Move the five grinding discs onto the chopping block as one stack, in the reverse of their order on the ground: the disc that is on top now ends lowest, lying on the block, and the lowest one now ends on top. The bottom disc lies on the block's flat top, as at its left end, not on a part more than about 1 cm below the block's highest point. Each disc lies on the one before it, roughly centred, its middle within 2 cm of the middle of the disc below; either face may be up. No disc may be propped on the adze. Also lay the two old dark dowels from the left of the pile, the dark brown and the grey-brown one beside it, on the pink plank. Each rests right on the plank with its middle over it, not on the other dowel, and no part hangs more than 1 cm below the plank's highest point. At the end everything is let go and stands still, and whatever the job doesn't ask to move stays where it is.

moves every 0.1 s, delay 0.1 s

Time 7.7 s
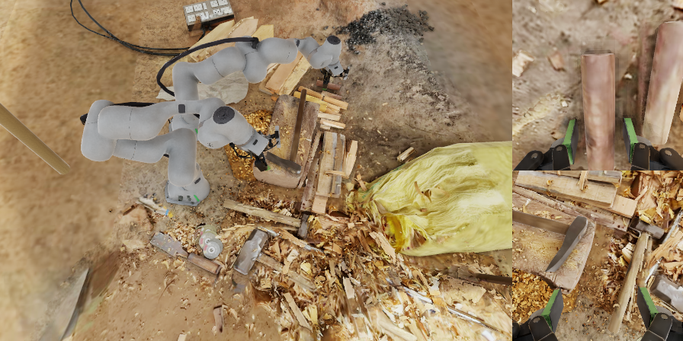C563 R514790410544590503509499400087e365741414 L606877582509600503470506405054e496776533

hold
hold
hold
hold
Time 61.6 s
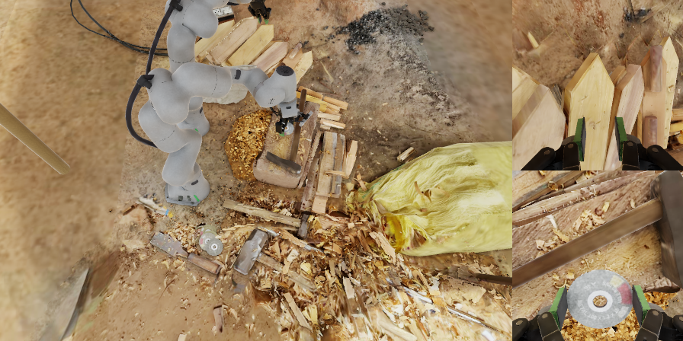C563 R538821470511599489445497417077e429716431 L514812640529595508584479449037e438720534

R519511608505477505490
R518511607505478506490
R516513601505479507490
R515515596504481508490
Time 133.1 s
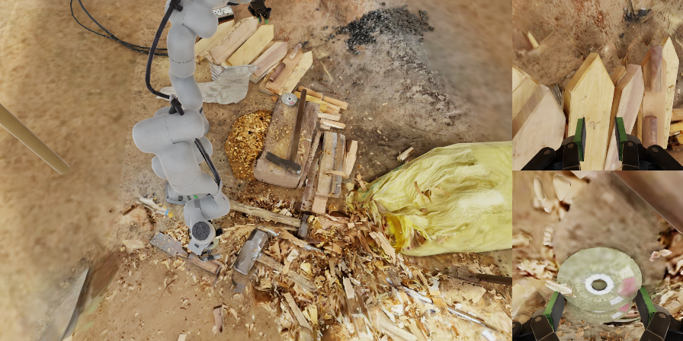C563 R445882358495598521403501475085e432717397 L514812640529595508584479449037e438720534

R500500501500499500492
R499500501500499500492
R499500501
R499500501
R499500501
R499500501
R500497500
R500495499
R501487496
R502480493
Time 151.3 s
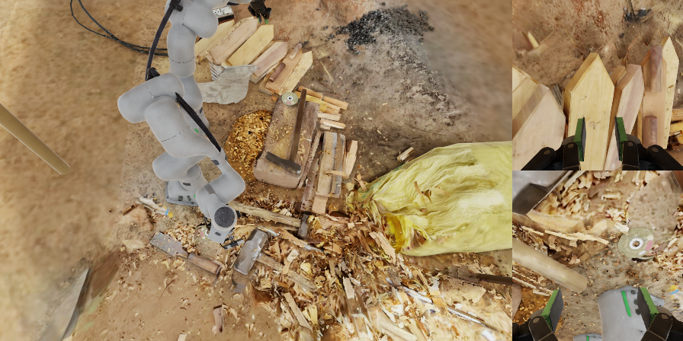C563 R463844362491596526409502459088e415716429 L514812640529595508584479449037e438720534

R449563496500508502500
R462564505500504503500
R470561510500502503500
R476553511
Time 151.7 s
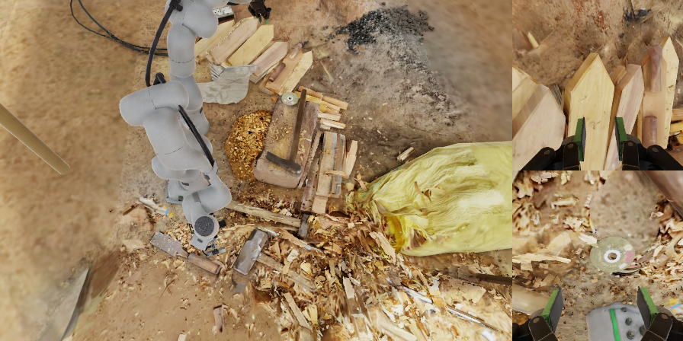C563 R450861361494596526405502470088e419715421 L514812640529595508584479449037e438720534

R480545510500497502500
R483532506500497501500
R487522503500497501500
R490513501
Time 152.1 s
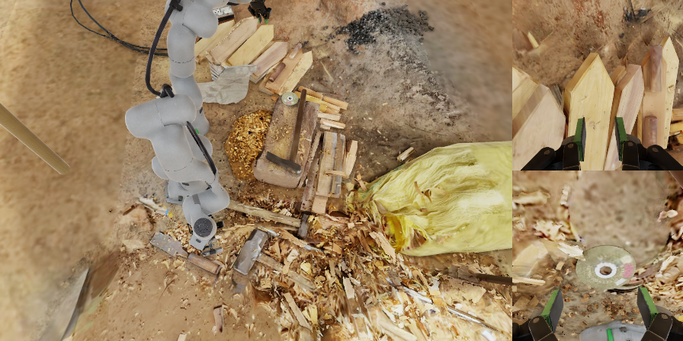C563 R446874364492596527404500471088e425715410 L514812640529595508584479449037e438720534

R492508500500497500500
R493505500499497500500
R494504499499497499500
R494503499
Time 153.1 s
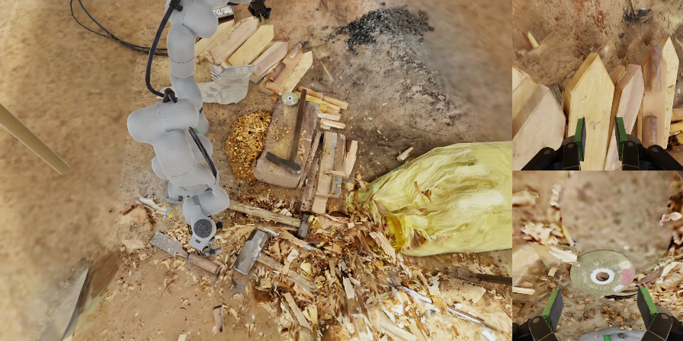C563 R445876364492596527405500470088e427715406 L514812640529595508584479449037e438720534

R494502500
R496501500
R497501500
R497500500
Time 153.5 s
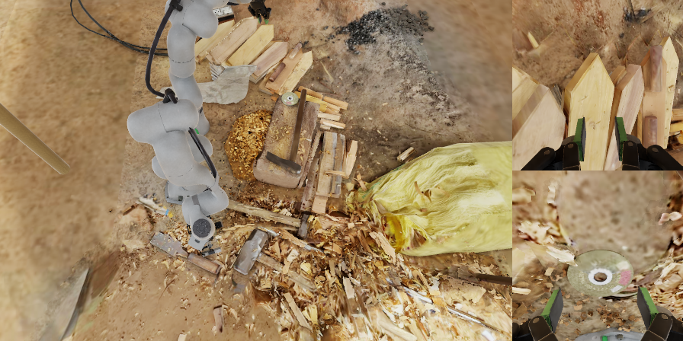C563 R444877365492596527405501469088e427715406 L514812640529595508584479449037e438720534

R497500500
R497500499
R497500499
R497500499
R497500499
R497500499
R498500499
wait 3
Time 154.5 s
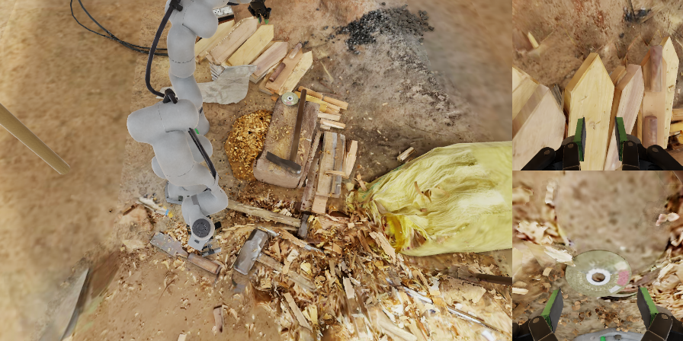C563 R443877364492596526405501468088e427715406 L514812640529595508584479449037e438720534

R500503501
R500505501
R500507502
R500509502
R501509501
R501509501
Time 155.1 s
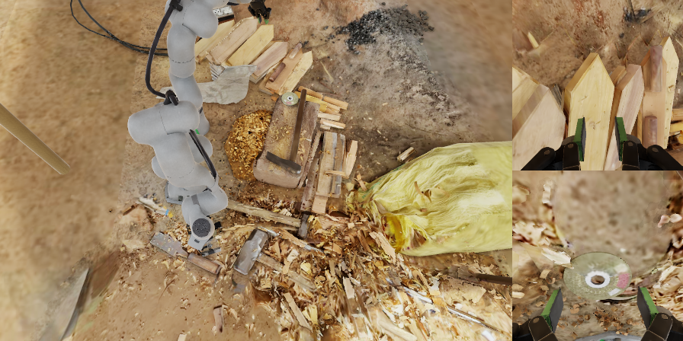C563 R443879365492596526405500468088e428716404 L514812640529595508584479449037e438720534

R502508500
R503506500
R504504500
R504502499
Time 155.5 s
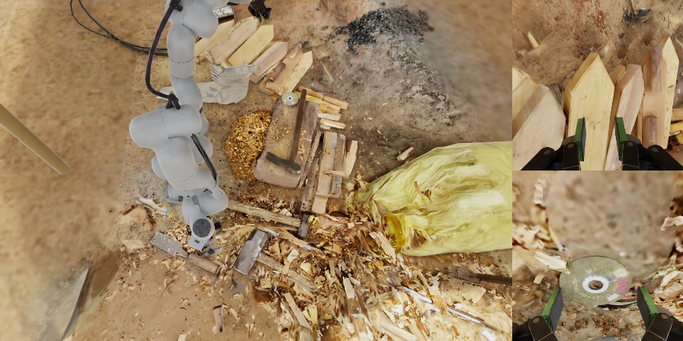C563 R442881365491596526406500467088e430716401 L514812640529595508584479449037e438720534

R505501499
R505500499
R505500499
R505500499
R505500499
R505500499
R505500499
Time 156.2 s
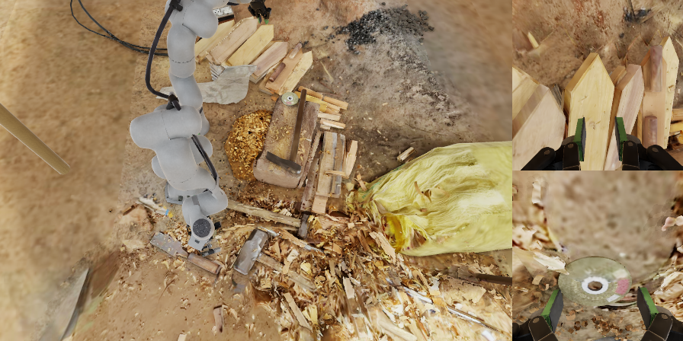C563 R442881365491596526406500467088e430716401 L514812640529595508584479449037e438720534

R505500499
R504500498
R504500498
R502500499
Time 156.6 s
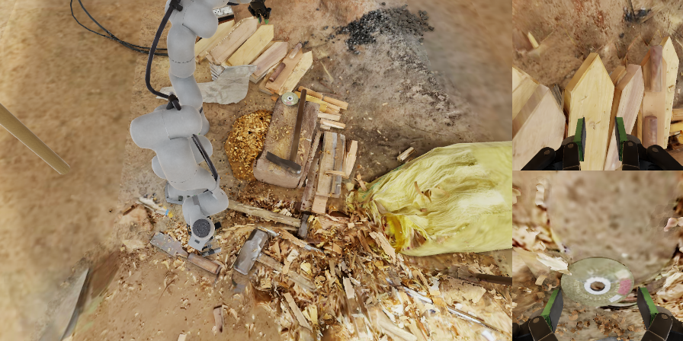C563 R443881365492596526405501468088e430716401 L514812640529595508584479449037e438720534

hold
hold
hold
R501501500501500501483
R501501500501500501483
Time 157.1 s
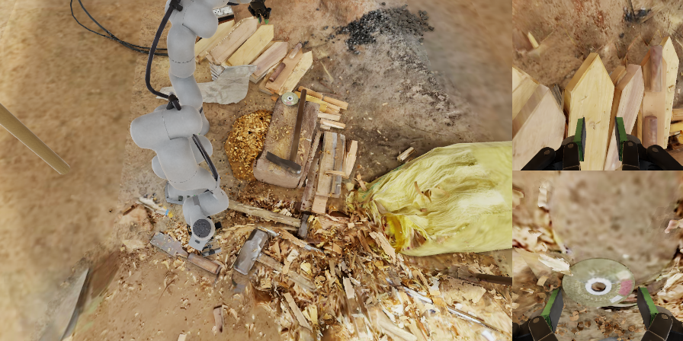C563 R443881365492596526405501468087e430716401 L514812640529595508584479449037e438720534

R501500500501500501484
R500500500501500501492
R500500500501500501492
R500500500501500501492
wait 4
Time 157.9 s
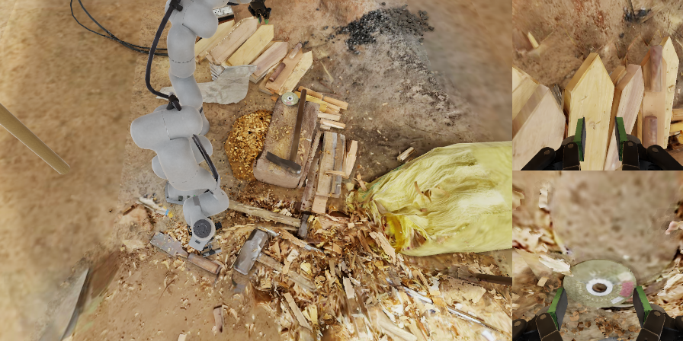C563 R443881365492596526405501468079e431716400 L514812640529595508584479449037e438720534

R500498499
R501496499
R502488496
R502481494
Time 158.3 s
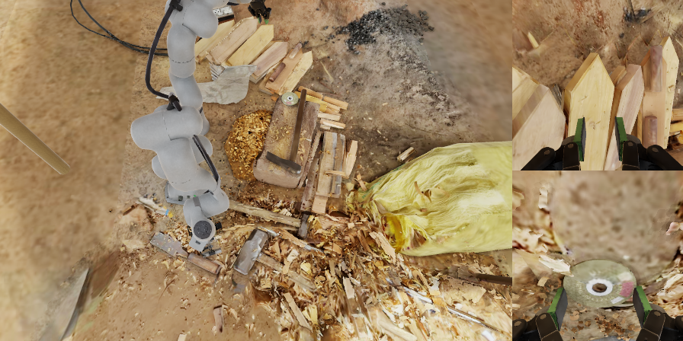C563 R443881365491596527405500467079e431716400 L514812640529595508584479449037e438720534

R503472491
R503464489
R503460490497501499490
R502459491496501499490
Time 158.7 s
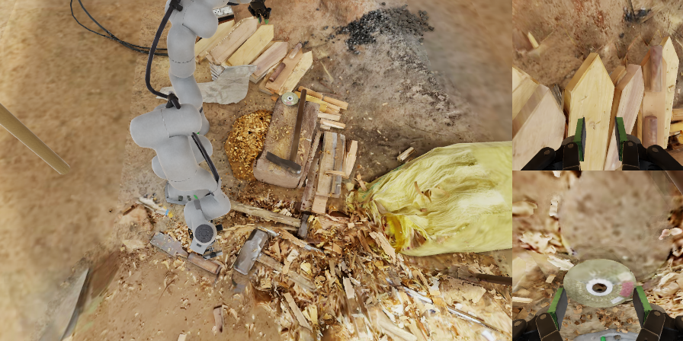C563 R445877362490595530405501467079e429716403 L514812640529595508584479449037e438720534

R499467495496501499490
R496477498496500500490
R494485500497500500490
R493490502
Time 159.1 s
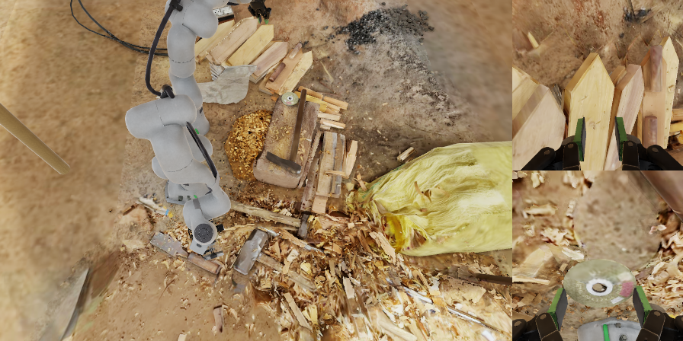C563 R447870360492595529405502467079e425715410 L514812640529595508584479449037e438720534

R492492503
R492492502
R492492502
R492492502
R492492502
R492492502
R494492502
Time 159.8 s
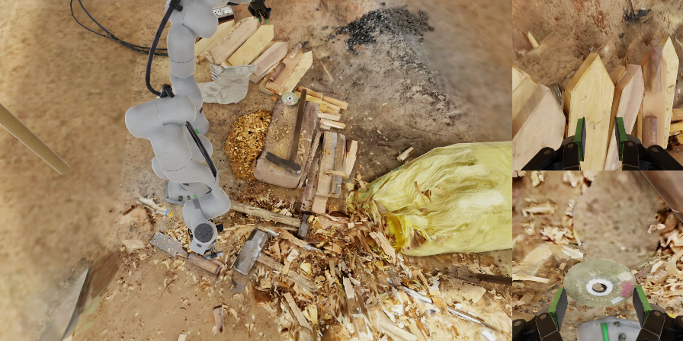C563 R446869360491595529406501467079e425715410 L514812640529595508584479449037e438720534

R496493502497501500490
R499494501
R500495501
R500496500
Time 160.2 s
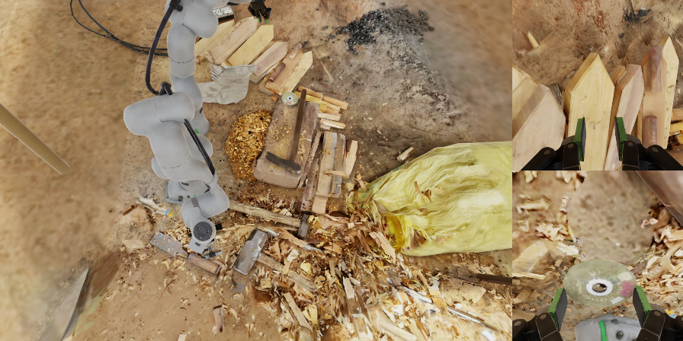C563 R445868360490596528405500468079e424714413 L514812640529595508584479449037e438720534

R500497500
R500497500
R500498500
R500498500
R500497500
R500497500
R500497500
R500497500
R500497500
R501498500
R501498500
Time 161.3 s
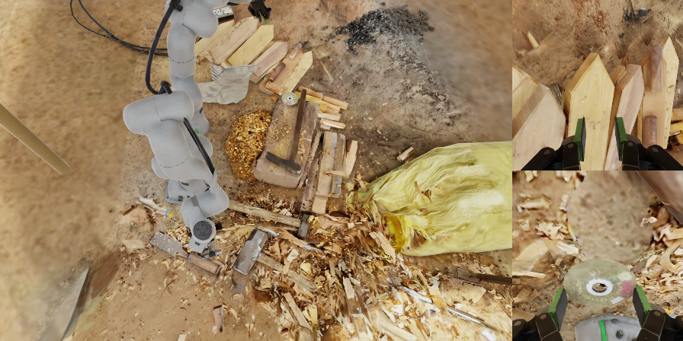C563 R445868360490596527405500468079e423714414 L514812640529595508584479449037e438720534

hold
hold
hold
hold
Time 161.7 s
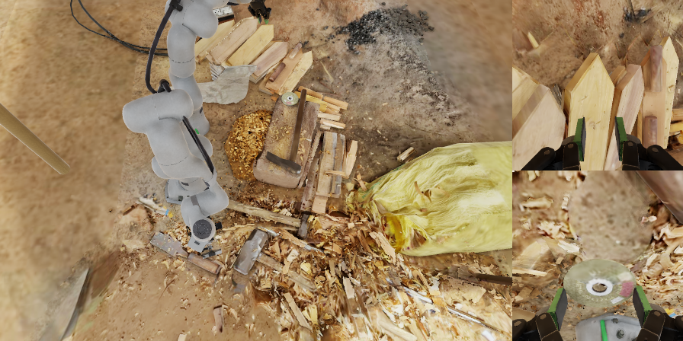C563 R445867360491596526405500468079e422714415 L514812640529595508584479449037e438720534

hold
R504492495
R508484491
R515472486500498500490
R521461482500496499490
R533453482500494499490
R544448485500492499490
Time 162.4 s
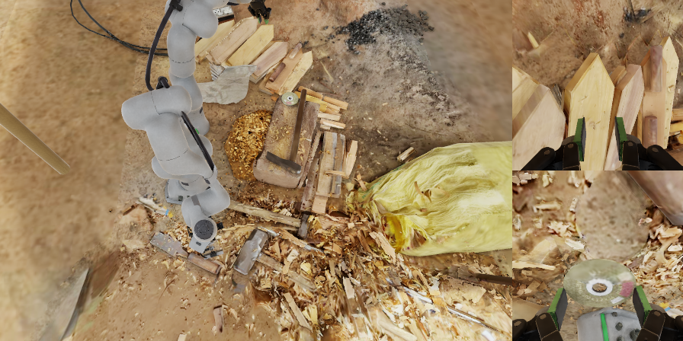C563 R447860358490596526406499466079e421714419 L514812640529595508584479449037e438720534

R561448496501491498490
R574450507501490498490
R585458520502489497490
R590464529503488497490
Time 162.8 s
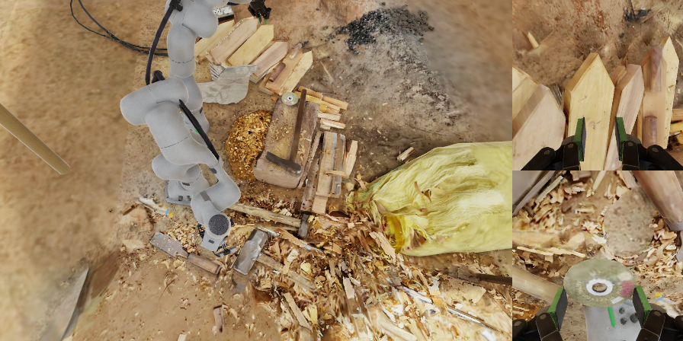C563 R461845356487596523410498457079e418715425 L514812640529595508584479449037e438720534

R591469535504488497490
R592471537504488498490
R592473538504489498490
R593475540505489498490
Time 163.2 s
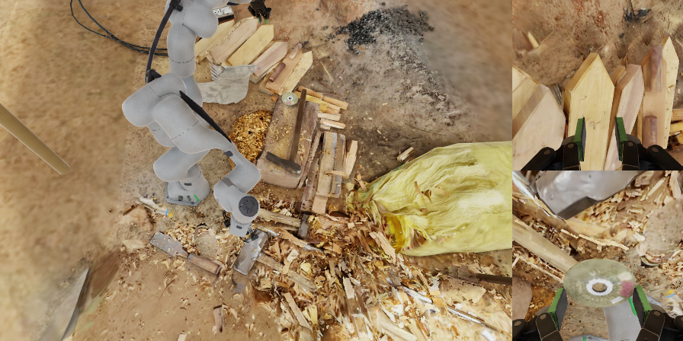C563 R484835365485597519416498446079e418715427 L514812640529595508584479449037e438720534

R592478546506488499490
R590481551507488500490
R586485560508488500490
R582487567508488500490
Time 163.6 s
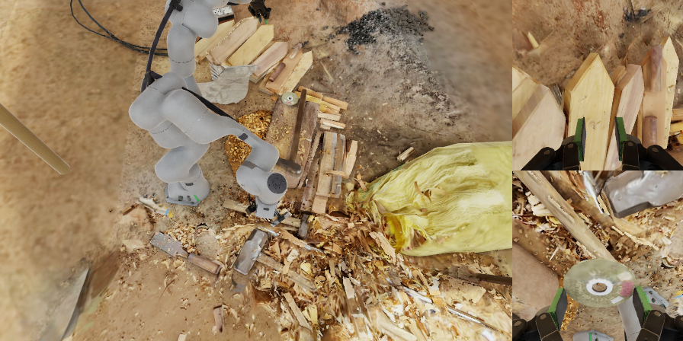C563 R506826378484597515423497436079e422715425 L514812640529595508584479449037e438720534

R574490575508488500490
R567491582508488500490
R558493588508488501490
R550495593508488501490
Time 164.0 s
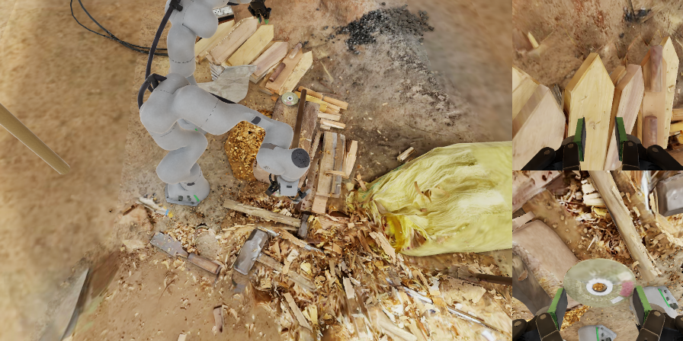C563 R524821397482598513432497427079e428715423 L514812640529595508584479449037e438720534

R541498597508488501490
R535500600508488501490
R527502603508488501490
R523503604508488501490
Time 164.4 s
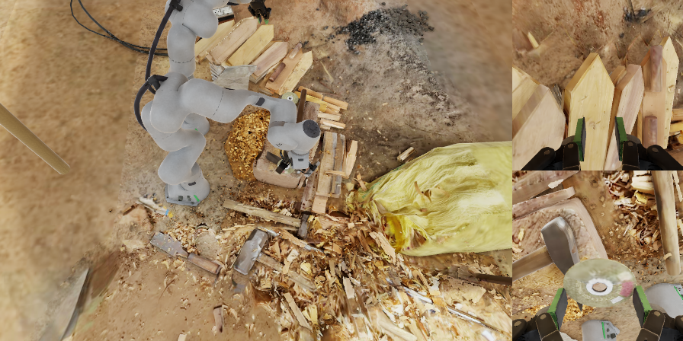C563 R532819422481598510441497419079e432715424 L514812640529595508584479449037e438720534

R520504606509489502490
R519504607509489502490
R519505608509489502490
R520506609509488502490
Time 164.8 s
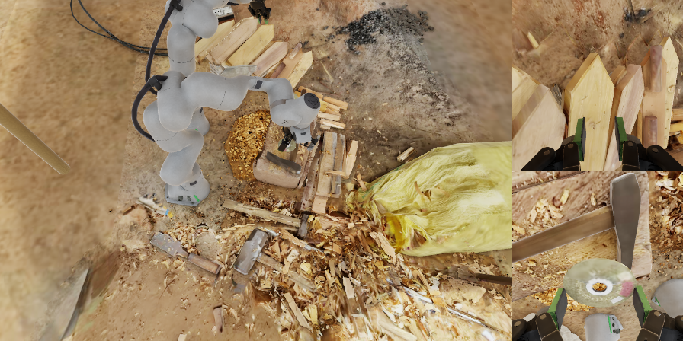C563 R533818449480598507452496413079e435715426 L514812640529595508584479449037e438720534

R520507609509488502490
R520507608508488502490
R520508607507488502490
R520508608507488503490
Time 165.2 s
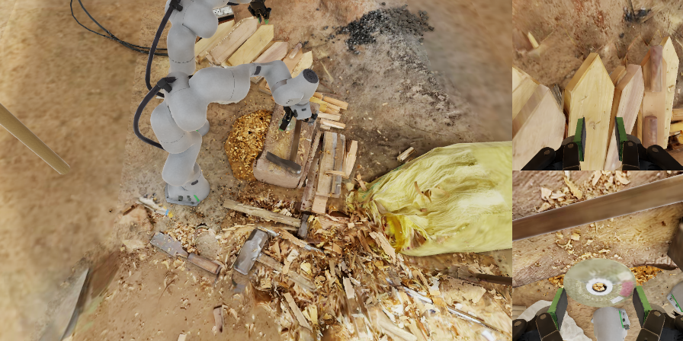C563 R534818477480598506462498407079e443717427 L514812640529595508584479449037e438720534

R520509609507488503490
R519510610508488504490
R518520602507488505490
R516529595506489507490
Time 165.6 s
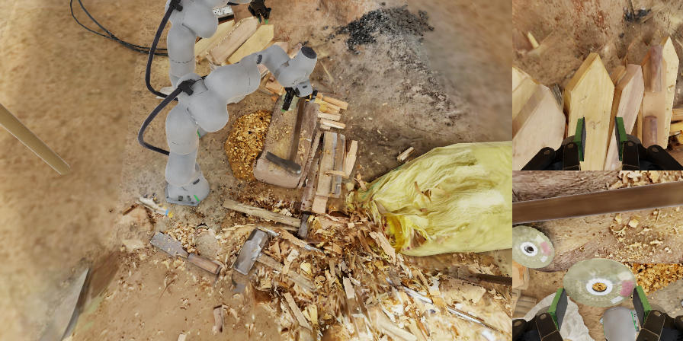C563 R537818504482598504474499403079e458722429 L514812640529595508584479449037e438720534

R515542577505491507490
R514552563505493508490
R513555546504496507490
R512554535504498507490
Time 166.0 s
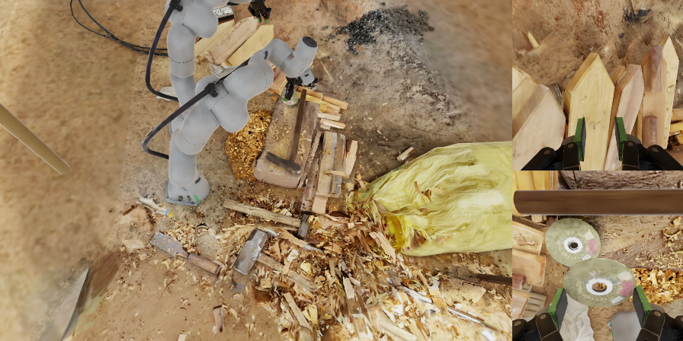C563 R540825523480598504484500401079e472731435 L514812640529595508584479449037e438720534

R510544528504499505490
R508534525504500504490
R505526522504500503490
R503521521504500503490
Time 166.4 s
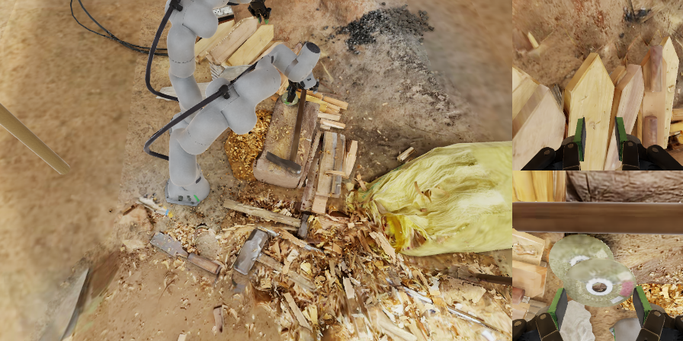C563 R542834526478597504485501401079e479738437 L514812640529595508584479449037e438720534

R502520520503500503490
R501520520503500503490
R501521520503500503490
R501521519503500503490
R501521519503500503490
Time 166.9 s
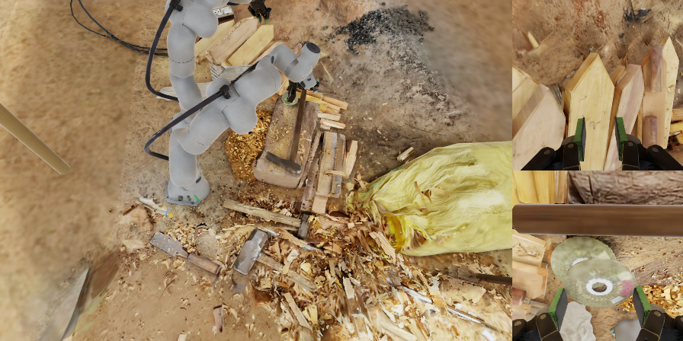C563 R543835526478597504485501401079e479738438 L514812640529595508584479449037e438720534

R501521519503500503490
R501520519503500503490
R501520519504500503490
R501520519504500503490
R501520519503500503490
R501520518503500504490
R501520518503500504490
R500520518503500504490
R500520519503500504490
R500520519503500504490
R500520519503500504490
R500519518503500504490
R500519518503500503490
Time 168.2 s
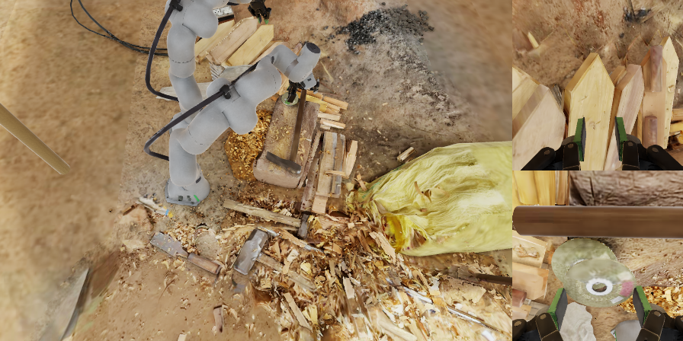C563 R543835527478598504485501401079e480738438 L514812640529595508584479449037e438720534

R500519517503500503490
R500518514503500503490
R500516512503500503490
R500516512502500503490
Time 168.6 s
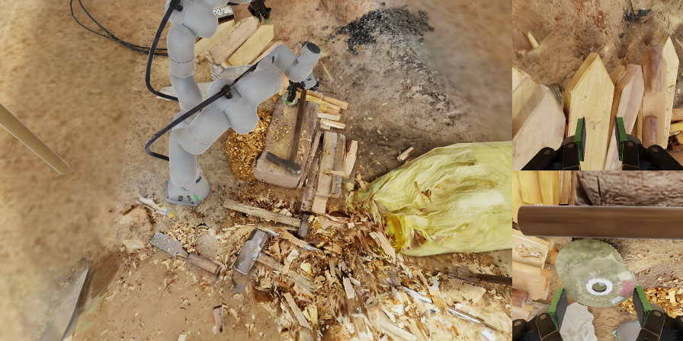C563 R543836528478597505485502401079e481739439 L514812640529595508584479449037e438720534

R499515512502500503490
R499516512502500503490
R499516511502500503490
R499516511502500503490
R499516511502500503490
R499516511502500503490
R499516511502500503490
R500514511502500503490
R500510509502500502490
R501505505
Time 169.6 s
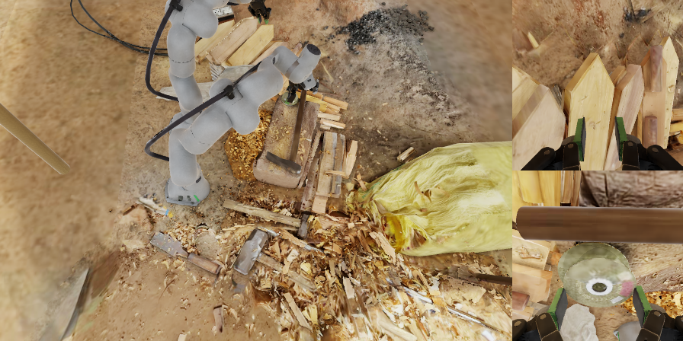C563 R543839530476597506485502401079e482741440 L514812640529595508584479449037e438720534

R501500502
R500498501
R499497500
R499497500
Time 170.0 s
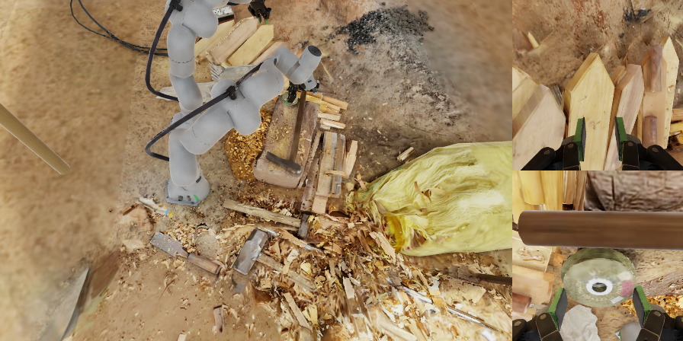C563 R543840531476597506485503401079e483743440 L514812640529595508584479449037e438720534

R499498500
R498498500
R498498500
R498498500
R498498500
R498498500
R497500500
R497502500
R497503499
R497503499
R497503498500500500514
R497503498500500500509
R497503498500500500509
R497503498
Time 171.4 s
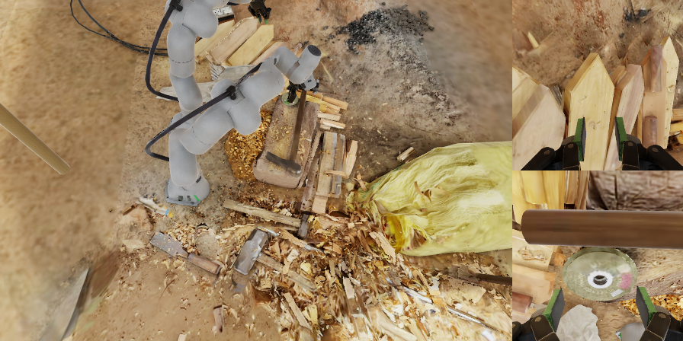C563 R543840532476597507485503401087e483743440 L514812640529595508584479449037e438720534

R497503498
R497503498
R497503498
R497503498
R497503498
R497502498
R498501498
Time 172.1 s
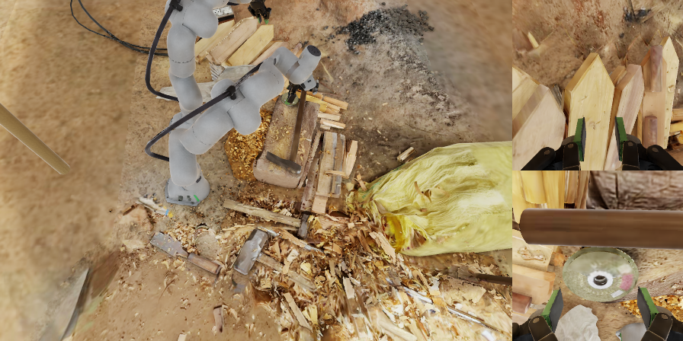C563 R543841532476597507485503401088e483743440 L514812640529595508584479449037e438720534

R499492498
R499484498
R499471498
R499460497
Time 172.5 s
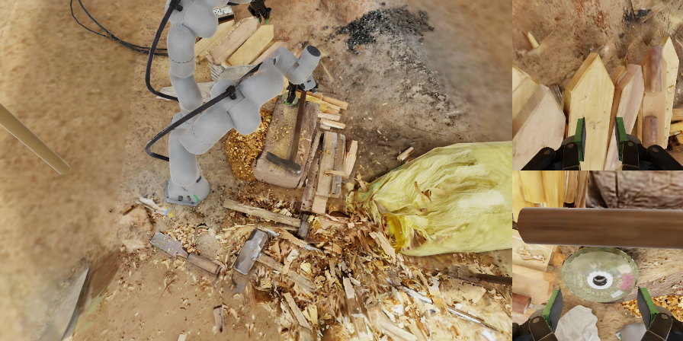C563 R543841532476597507485503401088e483742440 L514812640529595508584479449037e438720534

R495446493
R492437489
R483435474
R476437460
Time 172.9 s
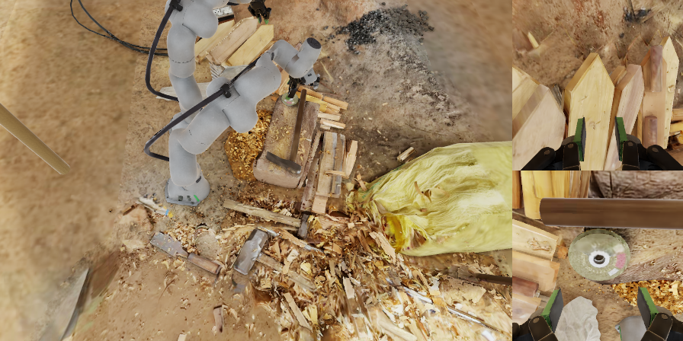C563 R543829531478597507485503401088e478737439 L514812640529595508584479449037e438720534

R467451441
R458465426
R454478420
R452485420
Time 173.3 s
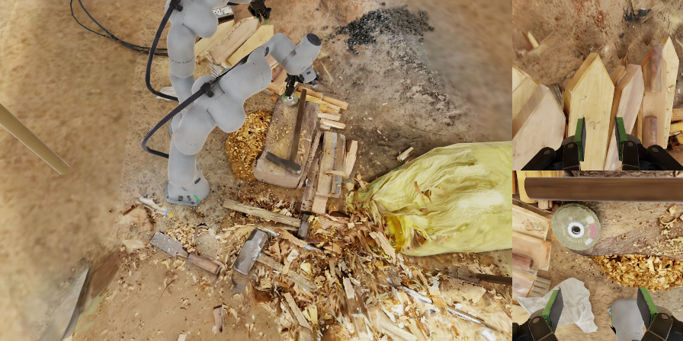C563 R536814518476597509484505401088e466727432 L514812640529595508584479449037e438720534

R456489428
R460490437
R466490448
R471490455
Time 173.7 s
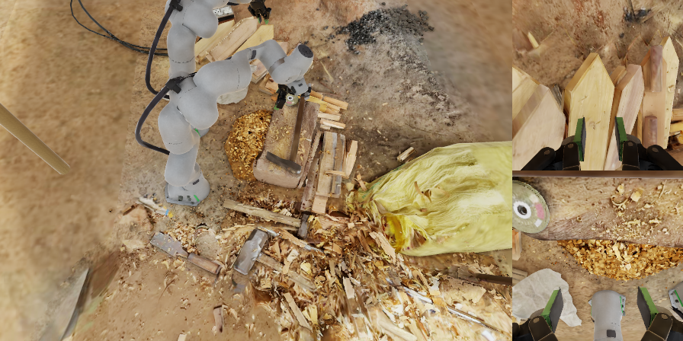C563 R525811499475597507484503401088e446718429 L514812640529595508584479449037e438720534

R478491467
R483491477
R487492486
R490492491
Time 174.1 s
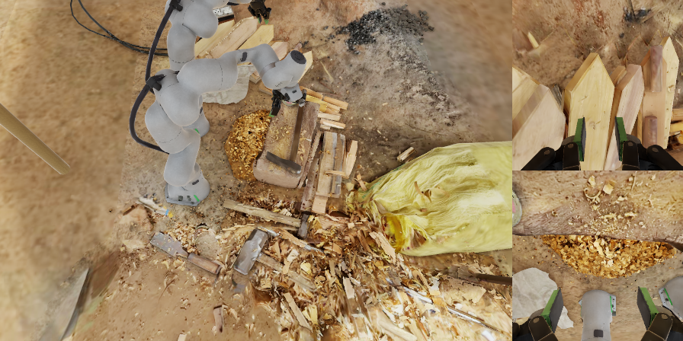C563 R520810489477597506484502401088e434716430 L514812640529595508584479449037e438720534

R492492494502498501500
R493492495502498502500
R493491496502498501500
R493491496
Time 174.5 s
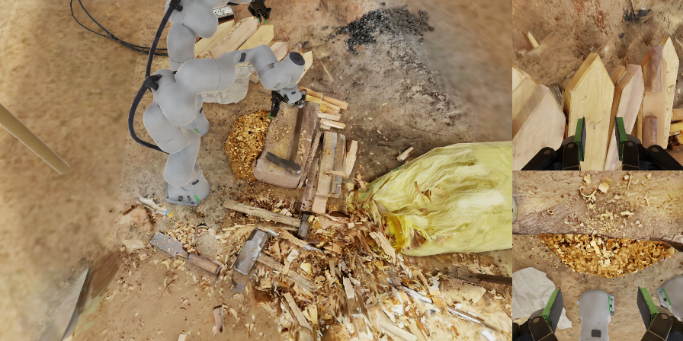C563 R519811488477597506484502401088e432715430 L514812640529595508584479449037e438720534

R493491497
R493491497
R493491497
R493491497
